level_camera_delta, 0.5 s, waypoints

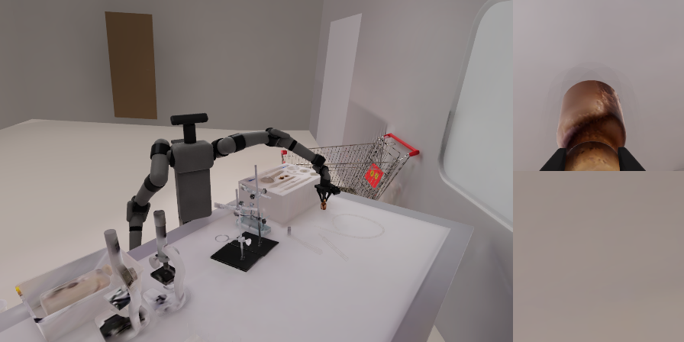R -599 1193 1273, 4 82 -57, -66 -41 -63, 89. L 384 810 1739, 0 100 -2, -88 -1 -47, 21. Base. Camera 874, 0 34 94, 100 0 0

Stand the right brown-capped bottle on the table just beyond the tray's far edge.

R500500500500500500500 L501502500500500500517
